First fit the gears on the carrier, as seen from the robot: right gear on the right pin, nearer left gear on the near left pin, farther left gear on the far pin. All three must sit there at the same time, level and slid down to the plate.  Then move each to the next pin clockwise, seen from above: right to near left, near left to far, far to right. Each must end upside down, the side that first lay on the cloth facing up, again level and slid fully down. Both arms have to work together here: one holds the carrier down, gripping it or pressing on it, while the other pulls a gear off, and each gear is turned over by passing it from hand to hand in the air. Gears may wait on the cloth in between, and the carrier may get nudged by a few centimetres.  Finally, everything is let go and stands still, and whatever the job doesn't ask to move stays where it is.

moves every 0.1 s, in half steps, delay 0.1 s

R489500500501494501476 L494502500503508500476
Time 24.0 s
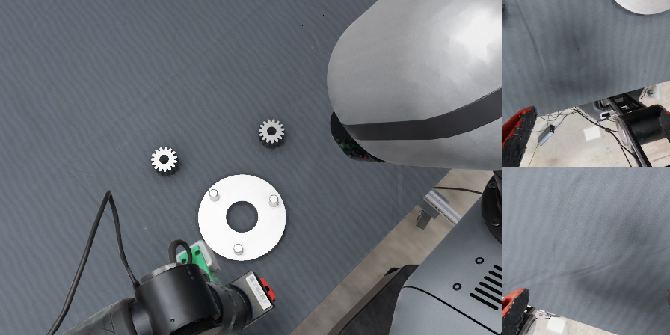C572 R562683333486599493550513586090 L497678255522597504583479551090

R476502499502486504476 L486504500506514503476
R469504498502482504487 L480506498506512503487
R466504498502484504500 L477506498506514503500
R465502497502484504500 L476508496504514504500
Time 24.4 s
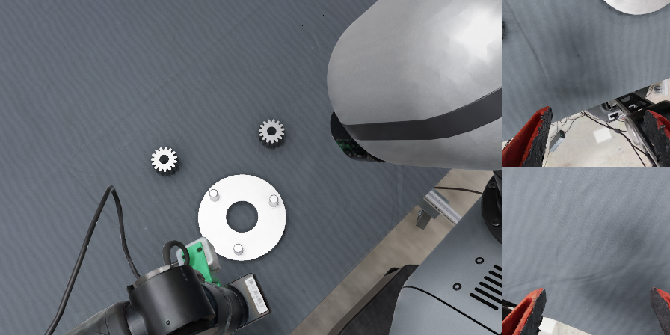C572 R559684333485599494543512590067 L496678256522597505588478542067

R465502497502482504500 L477508498507512504500
R465504497500482506500 L480506498507512504500
R466504495500484506500 L479506493504514504500
R469502498502484504500 L479508496506514503500
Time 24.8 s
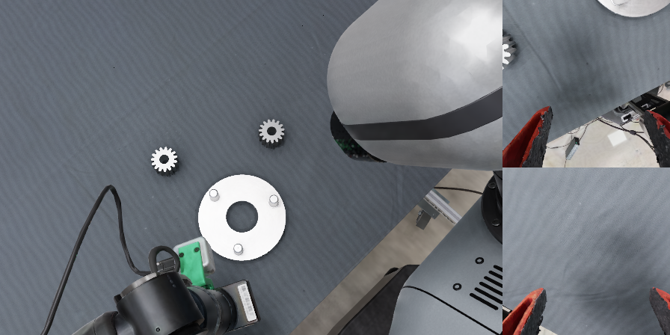C572 R552684333482598492529513595067 L492679256520598508594478528067

R466502498502484504500 L477508498506512503500
R465502497502484504500 L477508495506512503500
R466502495502482504500 L477506498506514503500
R466502495500482506500 L477508495504514504500
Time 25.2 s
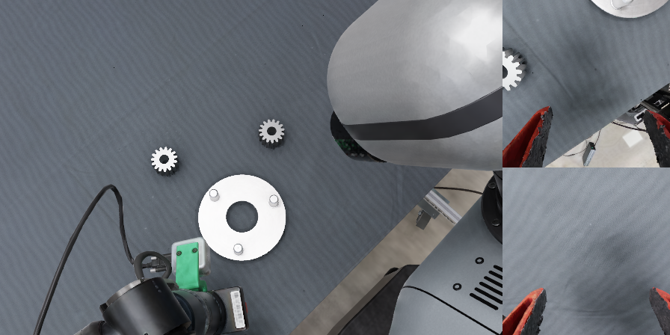C572 R548685333481598492519512597067 L489680256520597510596478516067

R466502498500484506500 L477508495504514504500
R466504498502484504500 L479506496506514503500
R467504497502484504500 L477506498507512504500
R466502495502484504500 L476506496507512504500
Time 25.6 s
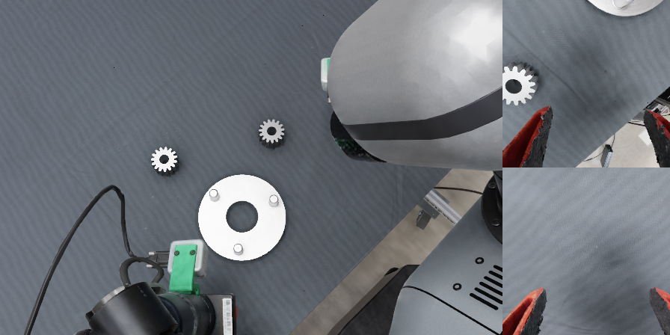C572 R542685332479597490506511599067 L485682256520597512598480502067

R466502495502484504500 L479508493506514503500
R465502497502482504500 L477508495506512503500
R467502497500482503500 L477508495504512504500
R467502497500484503500 L477506495504514504500
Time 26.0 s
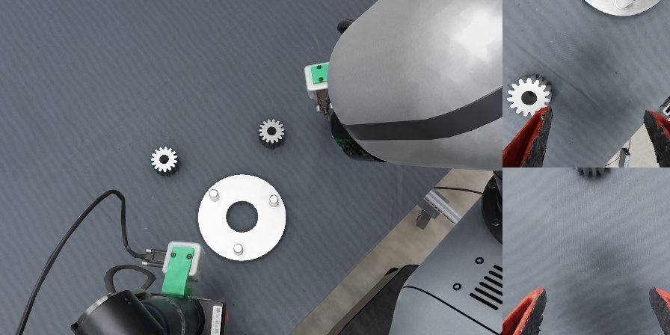C572 R535686332477597488491510599067 L482683257520597515598482488067

R466502495500484506500 L479506496506514503500
R466502495500484506500 L477508495506512503500
R466502498502484504500 L477508492506512503500
R466502498502484504500 L476508494506514503500
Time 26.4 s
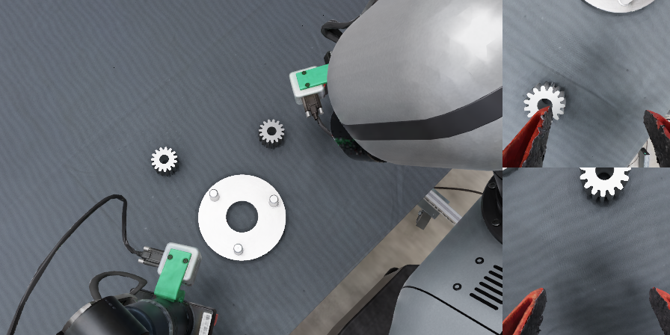C572 R530686332476596486479509597067 L478684257520596518595485474067

R466502495502484504500 L476508494504514504500
R466502495502484504500 L479506493504512504500
R466502495502484504500 L480506495506514503500
R466502495502484504500 L479506493506514503500
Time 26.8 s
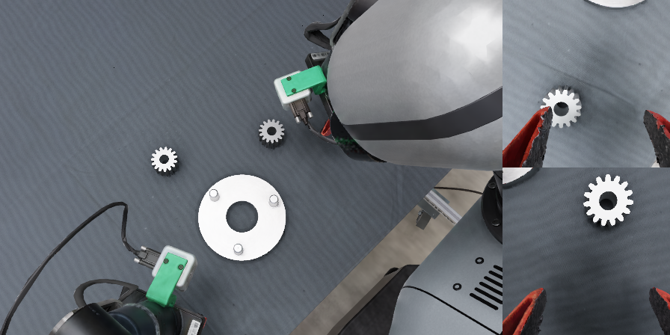C572 R524687332475596485467506594067 L475685257520596521592489462067

R469500495502484504500 L480506492504512501500
R479500496500490503500 L487504493501506501500
R479500496500492503500 L487506493501504501500
R477502498500490503500 L486506495503510503500
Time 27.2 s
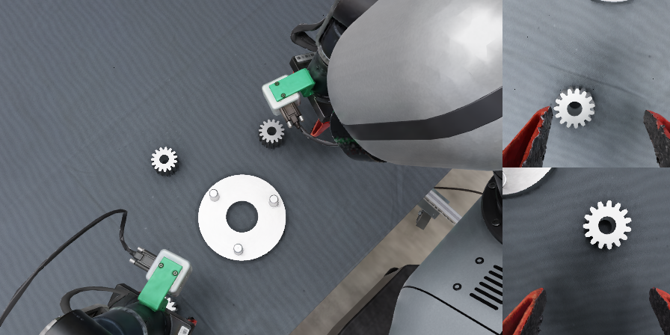C572 R520687331474595483458504591067 L472686257521595523588492453067

R476500496500490503500 L484506493503508503500
R479500496500490503500 L487504493503506500500
R479500496500490503500 L488504492503506500500
R480502498501492501500 L487504493501506501500
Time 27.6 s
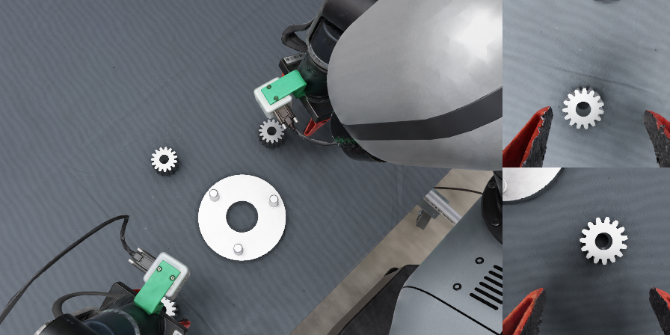C572 R516687331473595482451503587067 L470687257521595524584495446067

R483500498501492501500 L490504493500506500500
R484500496499492501500 L491502495500504500500
R484500496499494501500 L490502496501504501500
R484500499501496501500 L490502496501504501500
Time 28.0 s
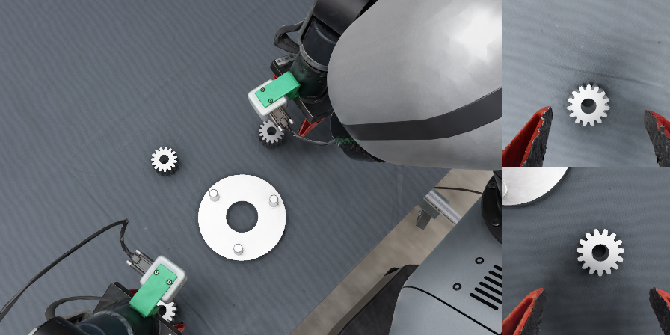C572 R514688331473594480446502584067 L468687257522594524581496442067

R486500498501494501500 L491502495501504501500
R486500498 L493502496
R489500497499496501500 L494502494500502500500
R490500496 L494502494
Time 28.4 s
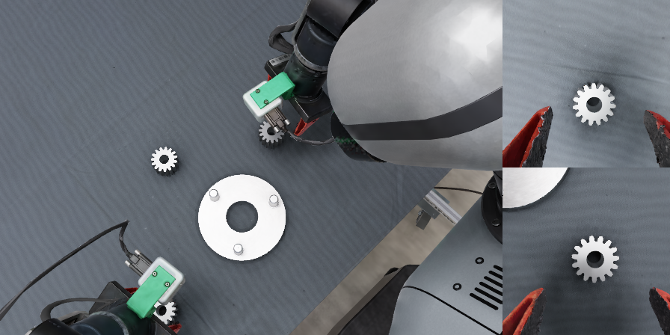C572 R512688331473594480443501582067 L467687257522594525579498438067

R490500499500496500500 L494502494500502500500
R490500499 L494502494
R487500496501496501500 L494502494500502500500
R490500496 L493502493
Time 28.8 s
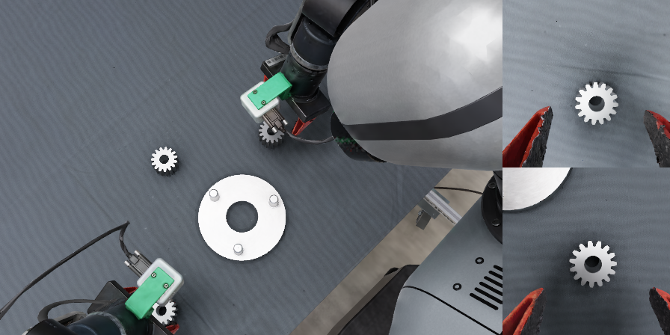C572 R511688331474594479442501581067 L467688257522594525577499437067

R489500497499496501500 L493502493500502500500
R490500499 L494502494
R490500499501496501500 L494502494500502500500
R489500497 L494500494501502501500
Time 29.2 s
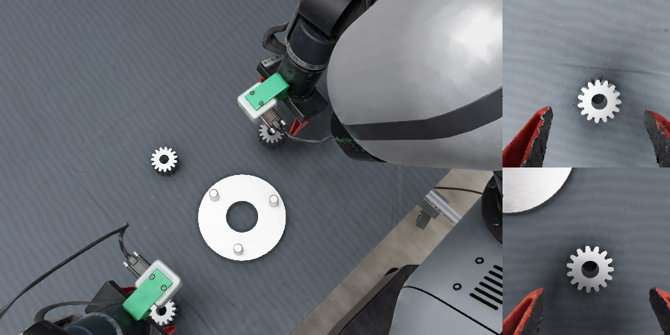C572 R509688331473594479439501579067 L466688257523594526575500434067

R489500497500496500500 L494502494500502500500
R491500497 L496502496
R494498497 L497500494
R494500497 L498500496
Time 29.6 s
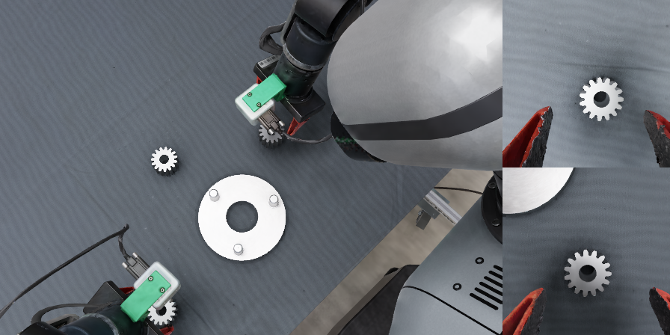C572 R508688331473594479437500578067 L465688257523594526574500433067

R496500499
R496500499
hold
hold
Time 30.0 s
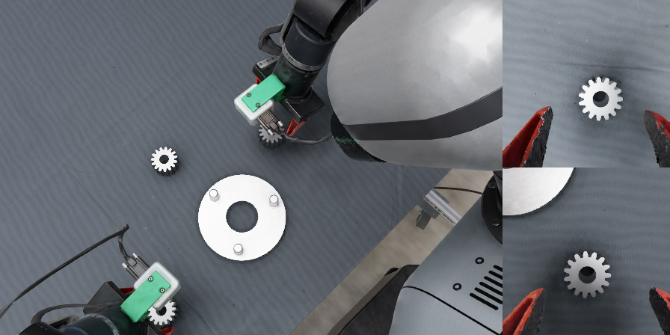C572 R508688331474594478437500578067 L465688257523594525574500433067

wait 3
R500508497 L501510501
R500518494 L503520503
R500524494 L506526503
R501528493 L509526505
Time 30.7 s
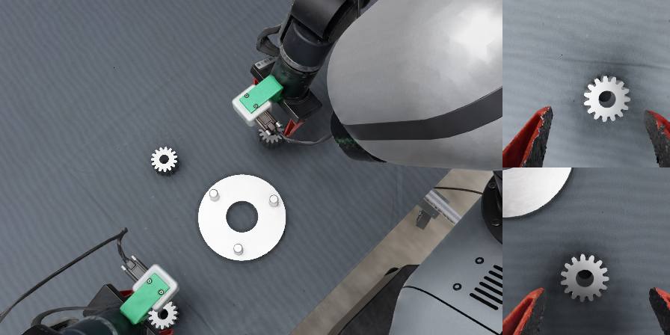C572 R507689330473594479437500578067 L465690256523594525575500434067

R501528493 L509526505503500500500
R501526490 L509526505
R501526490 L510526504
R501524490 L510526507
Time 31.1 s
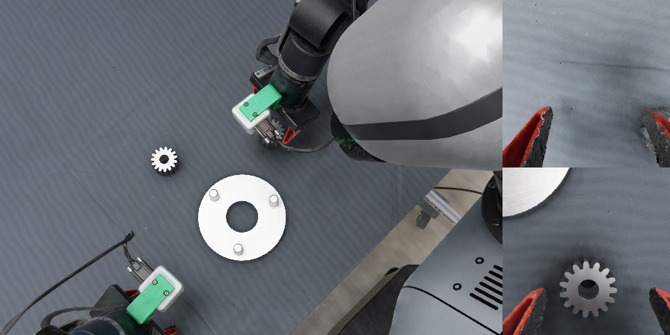C572 R507694329473594479437500578067 L465695257522594526575501434067

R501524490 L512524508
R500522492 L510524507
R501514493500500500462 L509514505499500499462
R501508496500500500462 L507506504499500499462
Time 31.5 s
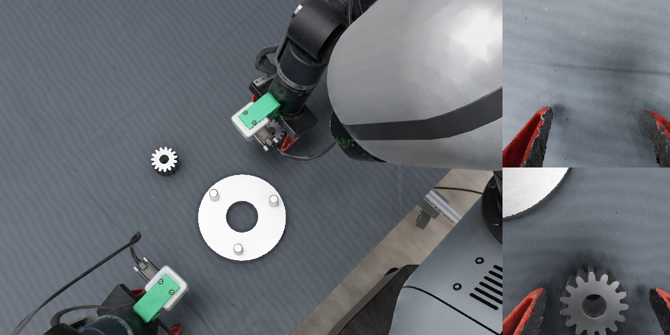C572 R507698328473594479437500578059 L466699258523594526575500434059

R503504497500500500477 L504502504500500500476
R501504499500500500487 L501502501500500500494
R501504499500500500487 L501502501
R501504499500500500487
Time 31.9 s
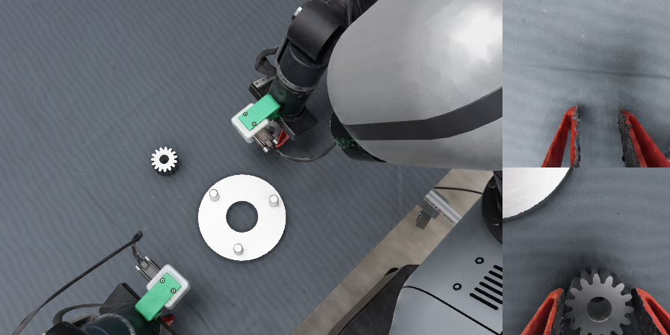C572 R507698328473594479437500578042 L467700258523594526575500434028

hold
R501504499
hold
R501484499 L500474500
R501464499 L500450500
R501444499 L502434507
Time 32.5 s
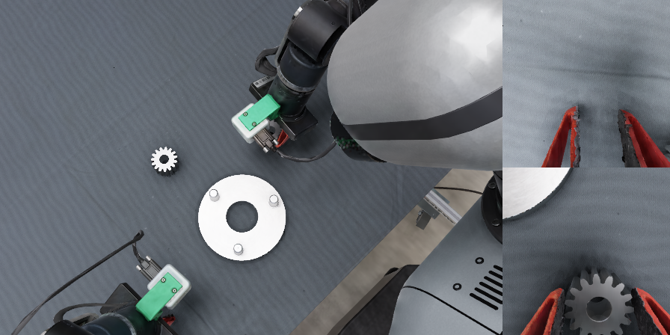C572 R507698328473594479437500578042 L467699258523594525575499434028

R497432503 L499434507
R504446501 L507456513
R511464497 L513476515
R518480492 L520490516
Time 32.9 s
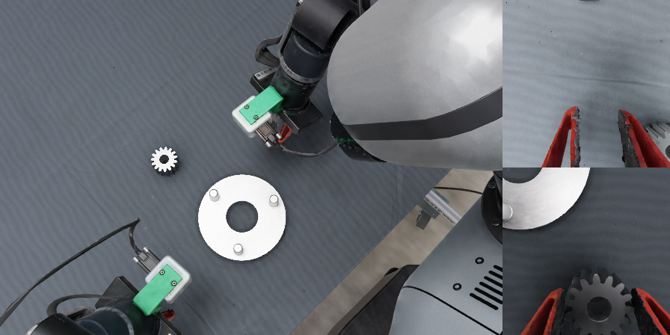C572 R508688326473594478437500578042 L469688259523594525576499434028

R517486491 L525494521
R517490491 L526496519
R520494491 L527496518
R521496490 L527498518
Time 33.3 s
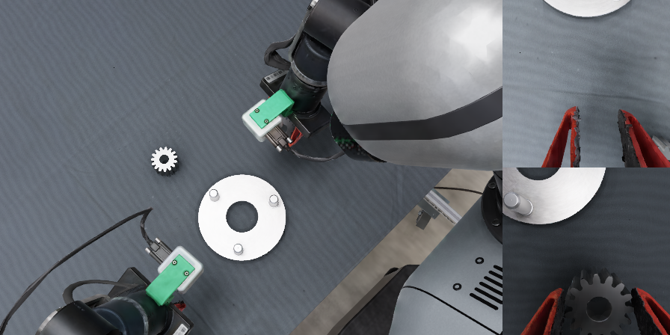C572 R511687324474594478437500578042 L473688262523594525576499435028

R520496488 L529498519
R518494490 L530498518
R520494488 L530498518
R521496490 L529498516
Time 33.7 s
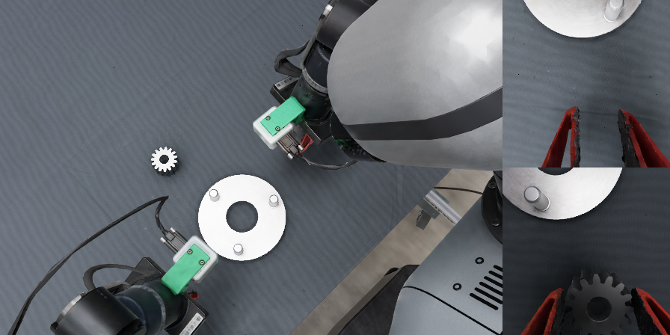C572 R515687321474594478437500578042 L477688265522594526576500435028

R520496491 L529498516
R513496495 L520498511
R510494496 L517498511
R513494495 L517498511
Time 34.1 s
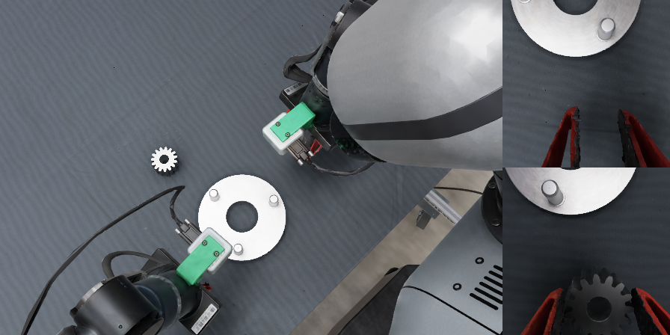C572 R518687319474594478437501577042 L481687267523594526575500434028

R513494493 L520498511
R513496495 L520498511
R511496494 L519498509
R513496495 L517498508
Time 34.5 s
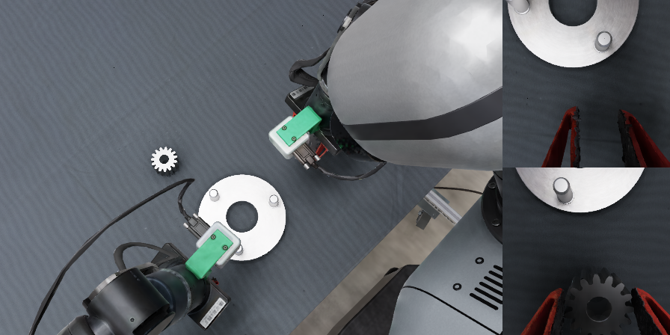C572 R520687318474594478437501578042 L484688269523594526576500434028

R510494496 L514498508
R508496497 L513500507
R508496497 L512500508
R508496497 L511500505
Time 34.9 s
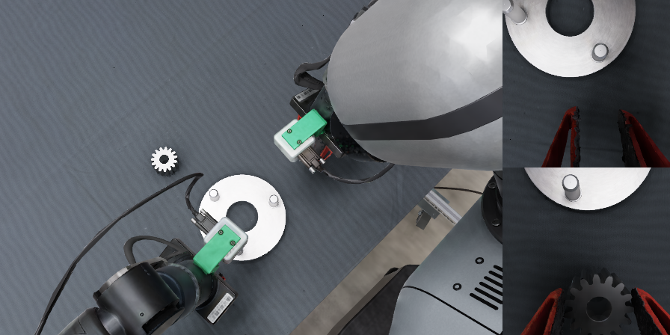C572 R521687317474594478437500578042 L486688271523594526575500434028

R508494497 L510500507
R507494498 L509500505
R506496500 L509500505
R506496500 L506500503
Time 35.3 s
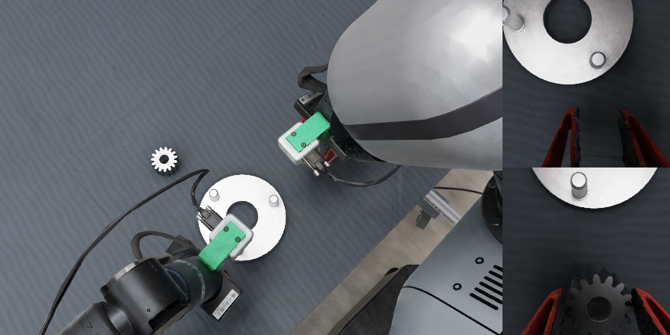C572 R523687316474594478437501577042 L488688272523594526575500434028

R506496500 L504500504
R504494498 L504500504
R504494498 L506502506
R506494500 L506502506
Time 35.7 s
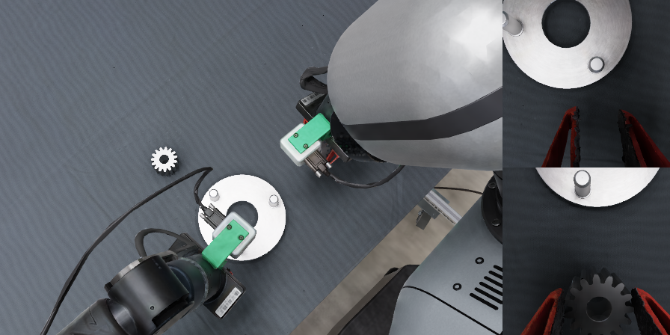C572 R524687315474594478437501578042 L488688273523594526575500434028

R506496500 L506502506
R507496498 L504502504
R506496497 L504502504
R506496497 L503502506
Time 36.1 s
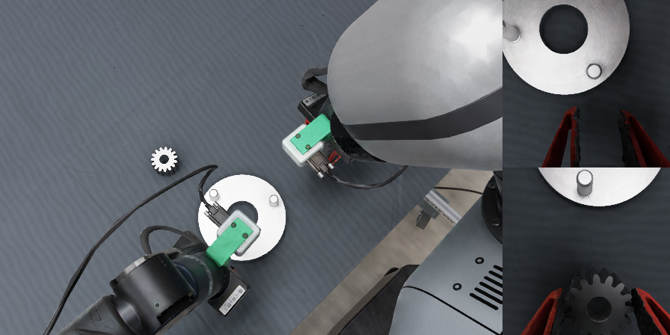C572 R524686315474594478437500578042 L490688273523594526575500433028

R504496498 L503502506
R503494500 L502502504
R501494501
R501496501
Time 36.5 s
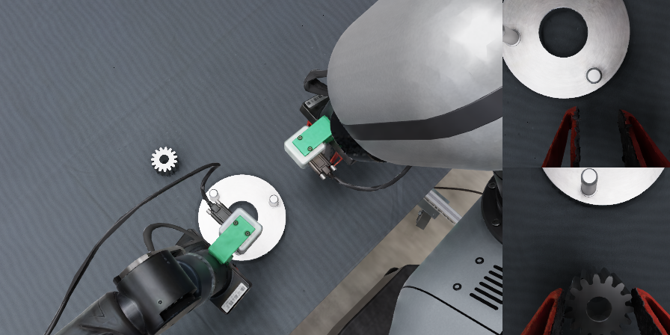C572 R525687315474594478437500578042 L490689274524594526575500433028

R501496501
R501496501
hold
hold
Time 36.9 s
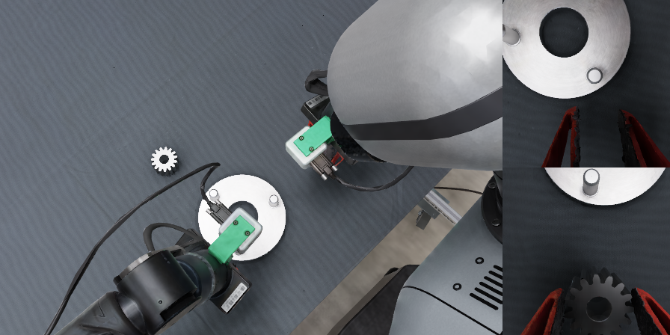C572 R525686314474594478437500577042 L490689274523594526575500434028

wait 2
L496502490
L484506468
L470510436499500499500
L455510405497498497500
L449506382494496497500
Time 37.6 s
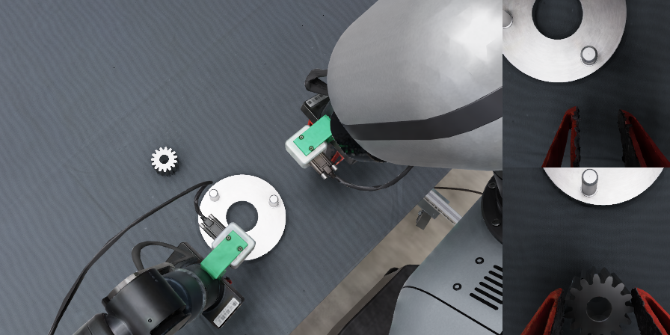C572 R525686315473594478437500577042 L487690268525593527573500432028

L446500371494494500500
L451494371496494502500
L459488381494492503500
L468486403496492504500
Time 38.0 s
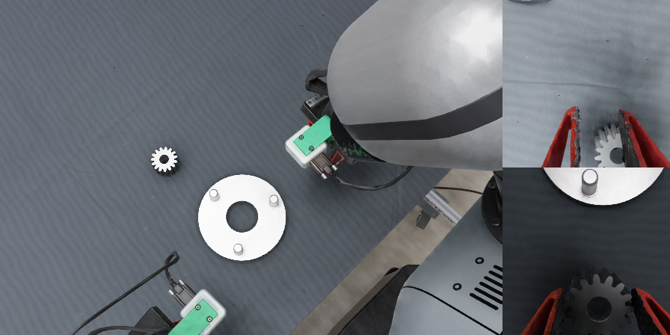C572 R525686315473594478437500577042 L478690247525593527573500432028

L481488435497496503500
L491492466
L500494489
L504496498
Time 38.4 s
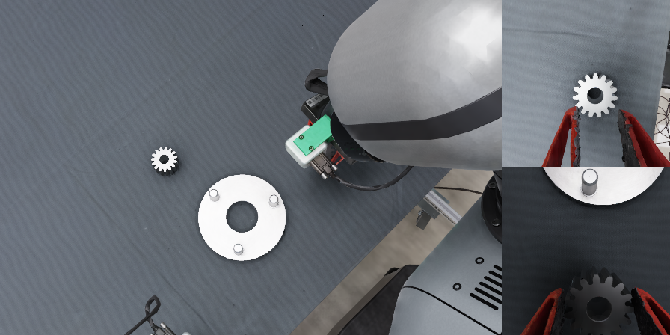C572 R525686315473594478437500577042 L474689236522594525575501433028

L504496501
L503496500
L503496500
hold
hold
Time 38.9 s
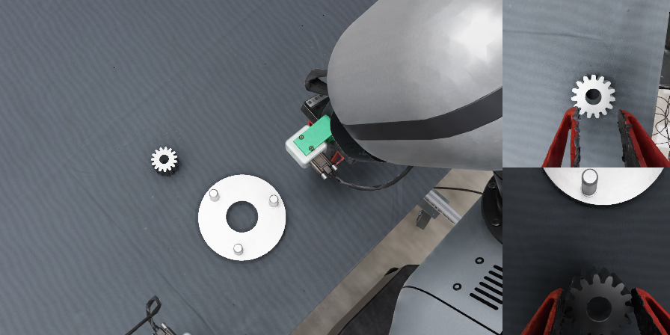C572 R525686315473594478437500577042 L475688236523594525575500433028

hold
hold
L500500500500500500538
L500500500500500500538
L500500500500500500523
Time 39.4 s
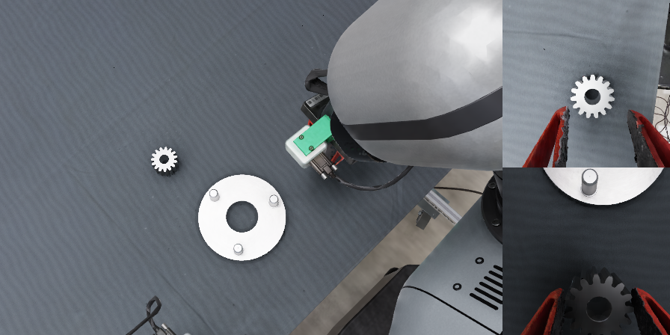C572 R525686315473594478437500577042 L475688236523594525575500433051

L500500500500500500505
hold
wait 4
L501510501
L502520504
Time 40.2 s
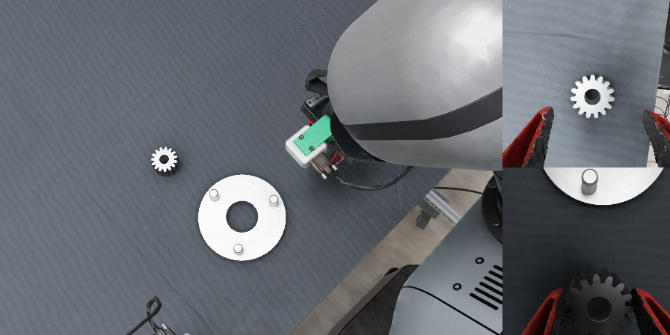C572 R525686315473594478437500577042 L475688236523594525575500433065

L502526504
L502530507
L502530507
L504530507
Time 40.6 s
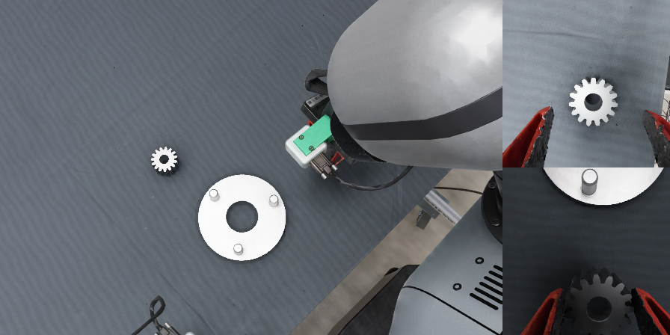C572 R525686315473594478437500577042 L475692237523594526574500433065

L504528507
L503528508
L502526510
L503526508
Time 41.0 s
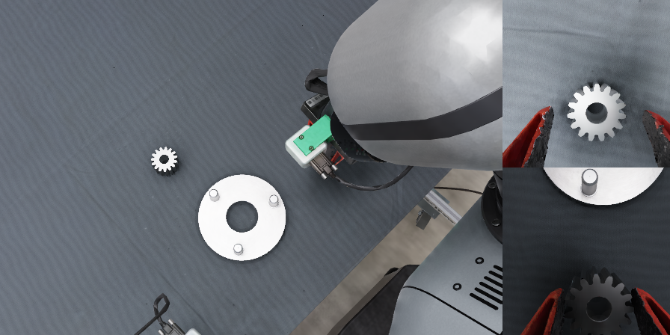C572 R525686315473594478437500577042 L476697238523594525574500433065

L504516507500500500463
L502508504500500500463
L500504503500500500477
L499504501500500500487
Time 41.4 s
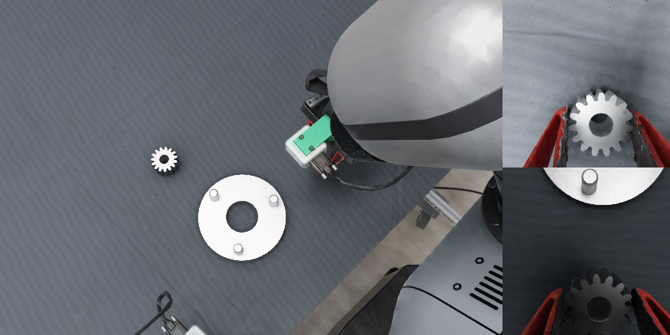C572 R525686315473594478437500577042 L476699239523594526574500433042

L499504501500500500487
L499504501500498500487
L499504501
L499504501
L499478501
L500452500
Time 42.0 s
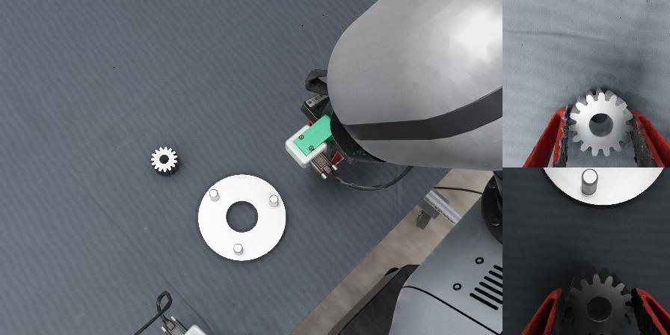C572 R525686315473594478437500577042 L476699239523594526575500433042

L500436506
L499434516
L501456523
L505476530
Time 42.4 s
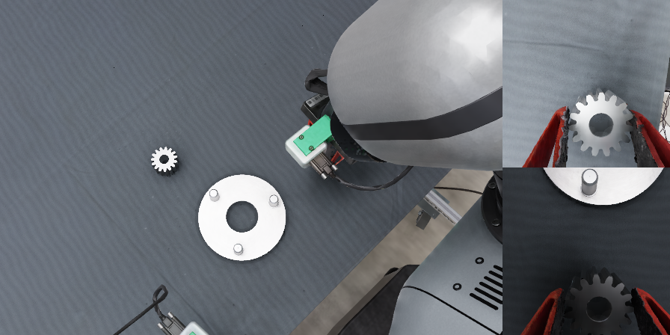C572 R525686315473594478437500577042 L477690240523594525575499434042

L509490531
L515492536
L516492535
L516492535
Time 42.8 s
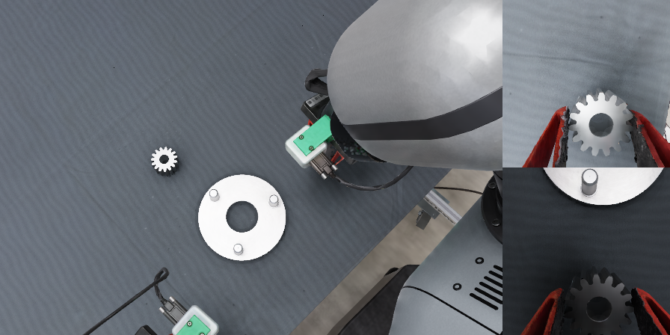C572 R525686315473594478437500577042 L478689244523594524576499435042

L516492535
L515494536
L514494535
L514494535
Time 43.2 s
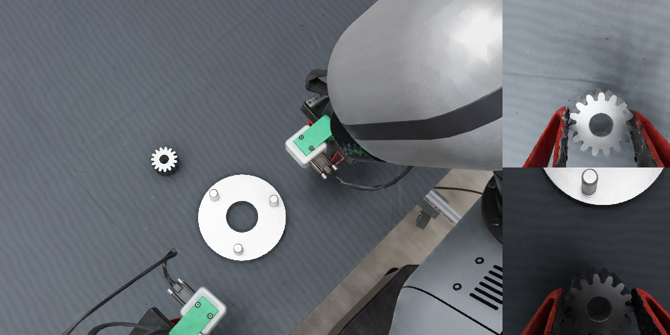C572 R525686315473594478437500577042 L480688249523594524576498435042

L512494534
L511494535
L511494535
L511494535
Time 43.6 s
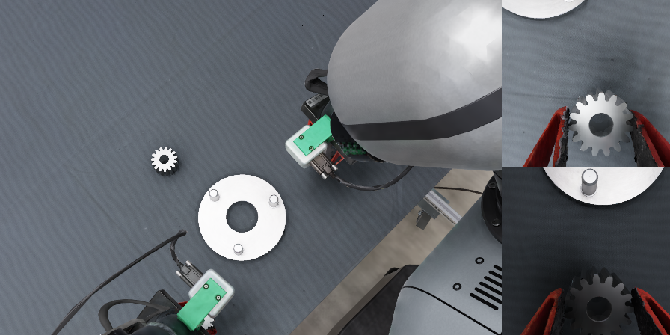C572 R525686315473594478437500577042 L482688255523594524575498434042

L512494534
L512494534
L511494535
L511496535
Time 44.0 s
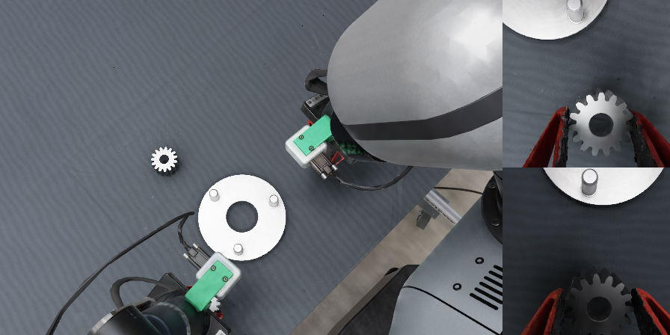C572 R525686315473594478437500577042 L484688260523594524575498434042

L508494524
L508494521
L506496520
L508496521
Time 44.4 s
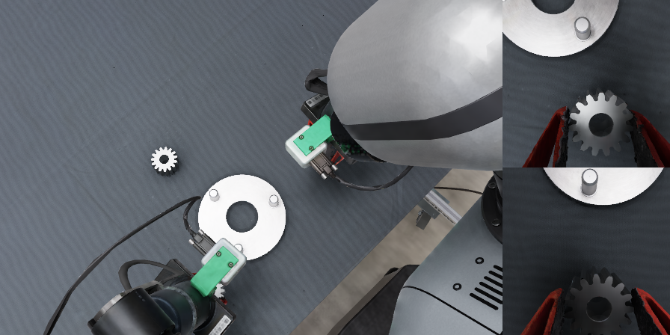C572 R525686315473594478437500577042 L486688264523594525575499434042

L508494521
L506494520
L506494520
L506494517
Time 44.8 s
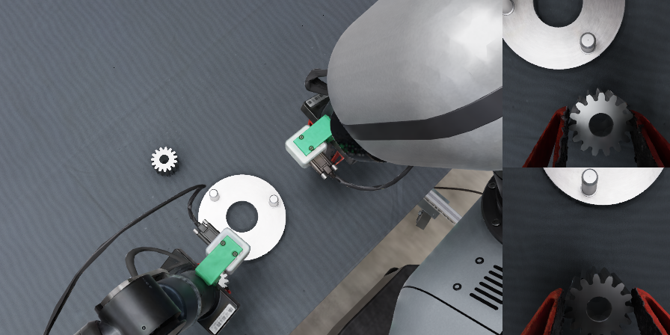C572 R525686315473594478437500577042 L487688267523594525575499434042

L505496515
L503498514
L505498513
L506496511
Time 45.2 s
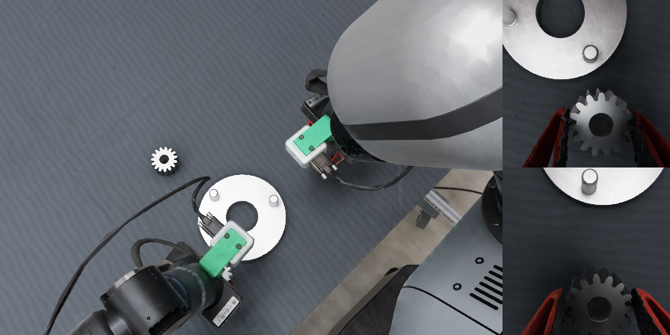C572 R525686315473594478437500577042 L488688270523594525575499434042

L504496510
L503496511
L502496510
L503496508
